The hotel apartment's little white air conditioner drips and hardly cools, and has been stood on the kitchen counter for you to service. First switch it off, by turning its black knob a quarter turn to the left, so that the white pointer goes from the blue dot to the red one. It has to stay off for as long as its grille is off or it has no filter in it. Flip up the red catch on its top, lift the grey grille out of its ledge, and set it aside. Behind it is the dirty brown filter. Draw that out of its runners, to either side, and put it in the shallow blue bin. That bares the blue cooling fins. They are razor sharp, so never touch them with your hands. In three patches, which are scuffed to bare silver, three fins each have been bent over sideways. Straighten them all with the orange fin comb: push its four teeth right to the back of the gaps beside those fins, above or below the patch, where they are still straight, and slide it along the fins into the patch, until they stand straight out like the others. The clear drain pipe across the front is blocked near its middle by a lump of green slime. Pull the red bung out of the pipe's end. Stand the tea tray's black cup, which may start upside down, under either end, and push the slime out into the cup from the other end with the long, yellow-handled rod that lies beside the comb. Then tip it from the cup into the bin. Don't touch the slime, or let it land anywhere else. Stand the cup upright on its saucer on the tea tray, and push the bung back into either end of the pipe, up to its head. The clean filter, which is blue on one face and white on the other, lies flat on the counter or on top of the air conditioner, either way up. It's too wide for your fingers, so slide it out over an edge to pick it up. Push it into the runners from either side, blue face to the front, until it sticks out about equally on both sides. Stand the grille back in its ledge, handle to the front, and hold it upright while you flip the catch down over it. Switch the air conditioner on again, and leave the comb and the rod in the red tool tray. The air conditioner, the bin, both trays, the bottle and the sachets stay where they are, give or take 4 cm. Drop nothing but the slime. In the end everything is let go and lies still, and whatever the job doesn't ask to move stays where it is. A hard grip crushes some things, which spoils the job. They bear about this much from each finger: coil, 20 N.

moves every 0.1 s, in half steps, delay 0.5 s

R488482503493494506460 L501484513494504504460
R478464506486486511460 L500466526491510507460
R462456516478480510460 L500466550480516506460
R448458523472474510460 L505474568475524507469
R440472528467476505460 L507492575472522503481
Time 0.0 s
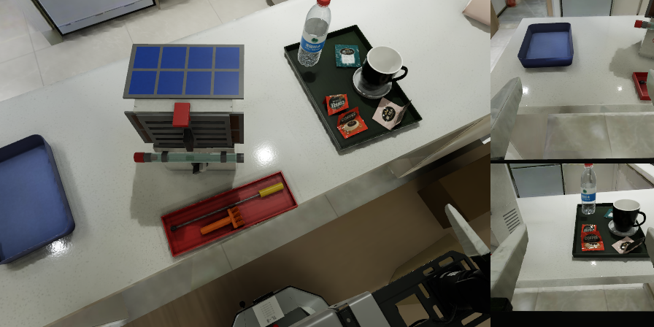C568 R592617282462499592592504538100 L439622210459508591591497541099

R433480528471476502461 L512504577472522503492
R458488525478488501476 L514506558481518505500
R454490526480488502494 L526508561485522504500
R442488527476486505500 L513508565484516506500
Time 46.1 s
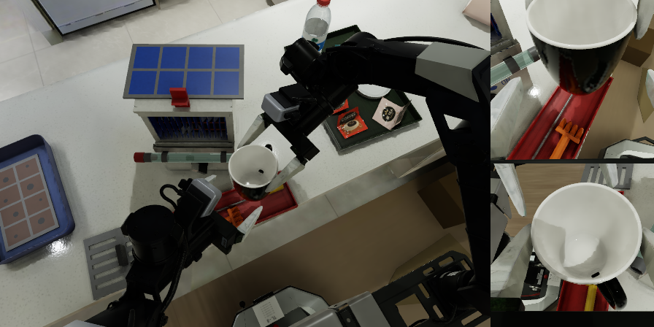C568 R505631298429545446446514583089 L498634288561537570578488438098

L539526541
L533522534
L527514529
L516504518501502498462
L507498509501502498462
L503496503501500498475
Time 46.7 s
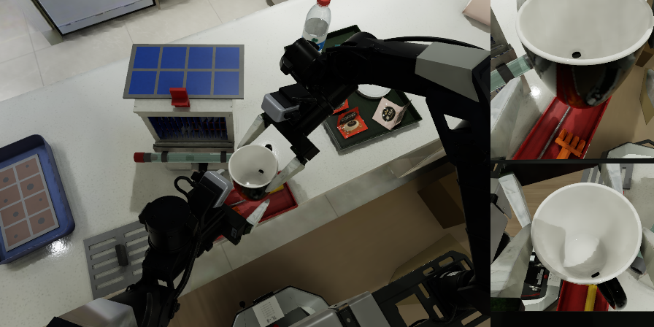C568 R505631298429545446446514583089 L502638293561538570578488439098

L503496503501500498478
L503498503501500498478
L501498503501500498478
R500500500500500500514
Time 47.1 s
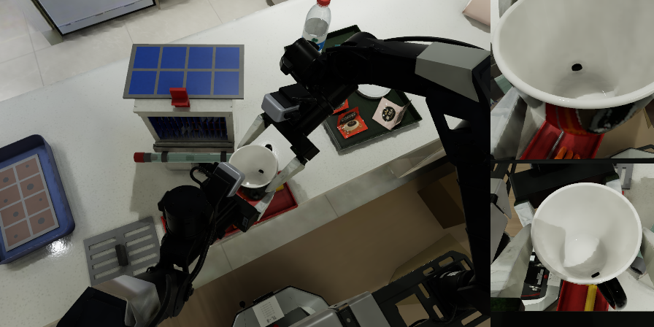C568 R505631298429545446446514583089 L506641297561538570578489438085

R500500500500500500511
R498500499500500500510
R499506502 L501490503
R499506502 L501480503
R501506503 L501482503
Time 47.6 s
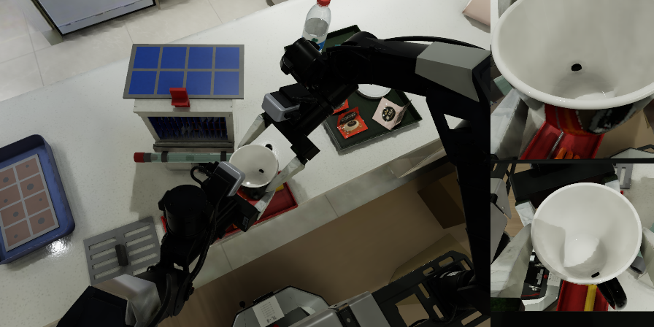C568 R505631298429545446446514583089 L506641298561538570578488438083

L499486502
R514494513 L499486502
R529486524498502499500 L500490500
R545478537 L500494500
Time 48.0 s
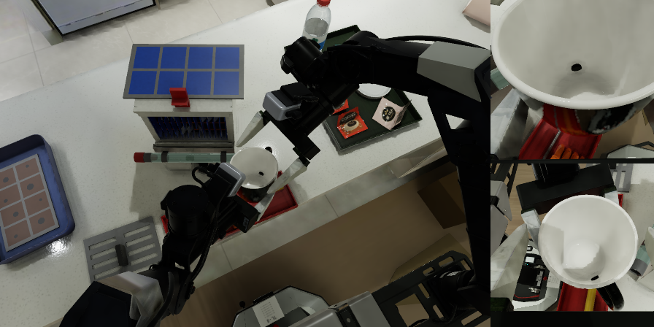C568 R505630298428544446446514583099 L506643297561539569578487438083

R551472542
R544476539500502496500 L471496502503498503490
R535482535501500494500 L441494505506496507490
R521490522 L446494505504496506490
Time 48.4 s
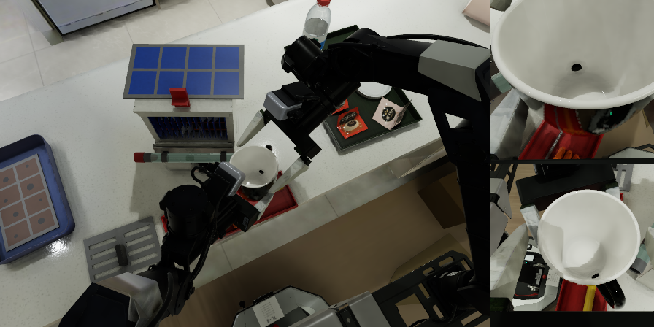C568 R506629299429545446445513583099 L506642298561538569578488438083

R493512506505500489460 L441492496501494507490
R475532491510498482460 L438488482502496512490
R462536481514494482460 L430484476503496512490
R473524482509494489462 L445488485503496508490
